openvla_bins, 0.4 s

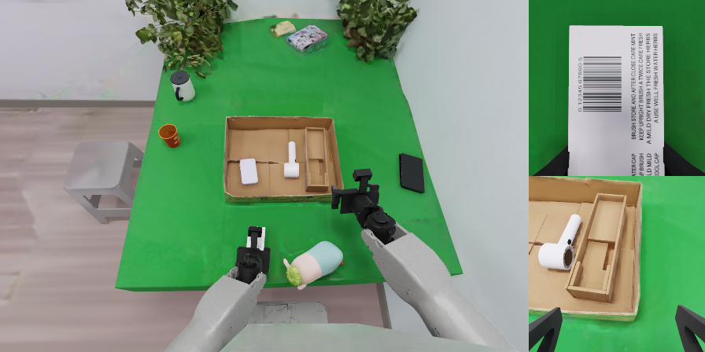R 261 35 819, -9 -47 88, 99 -9 5, 89. L -32 263 899, 4 0 100, 100 7 -4, 58. Base. Head 0 63. Camera 946, 0 -45 -89

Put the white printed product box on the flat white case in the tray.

129 130 130 127 129 128 255 128 128 128 128 128 128 125 128 128 128 128 128
